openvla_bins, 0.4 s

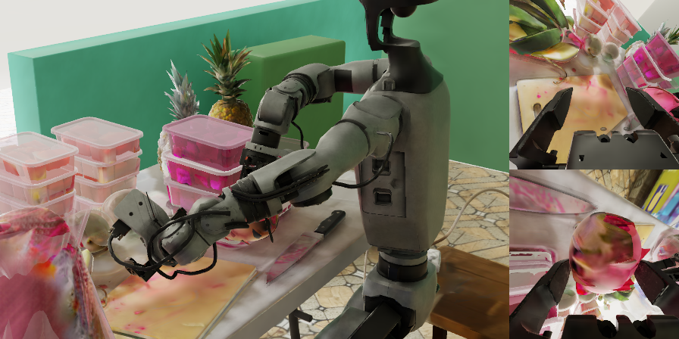R -10 59 1269, -25 97 6, -24 0 -97, 81. L -162 116 1139, -40 9 91, 64 -68 35, 81. Camera 640, 0 -93 -36

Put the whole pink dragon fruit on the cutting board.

105 158 121 137 105 140 238 128 128 128 128 128 128 255
